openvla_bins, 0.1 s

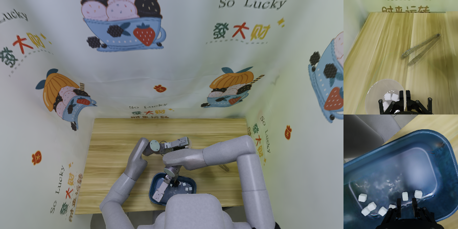R -4 379 1175, -6 58 81, -83 -48 28, 22. L 85 203 1228, 75 14 64, 18 90 -40, 5. Camera 1272, -2 -47 -88

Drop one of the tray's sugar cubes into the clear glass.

128 128 128 128 128 128 81 125 126 123 128 128 128 0
